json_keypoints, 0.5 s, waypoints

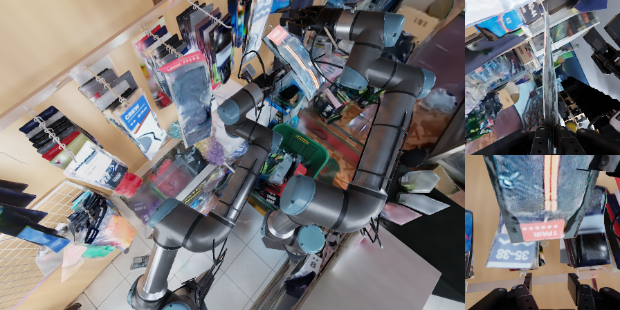R 658 -484 700, 85 41 -33, -40 91 10, 52. L 571 -471 572, 25 -97 -5, -42 -16 89, 8. Camera 139 -9 1252, 31 -16 -94, -47 -88 0
{"right": {"points": [556.2, -532.9, 740.2, 672.5, -516.4, 696.6, 643.6, -451.1, 703.6]}, "left": {"points": [540.1, -355.0, 578.9, 564.8, -473.2, 584.8, 576.3, -468.8, 560.1]}}

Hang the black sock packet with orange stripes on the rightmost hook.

{"right": {"points": [551.4, -534.2, 746.3, 667.9, -517.9, 703.1, 638.6, -451.9, 710.0]}, "left": {"points": [543.5, -356.4, 569.7, 569.8, -473.9, 571.7, 577.4, -470.8, 553.4]}}
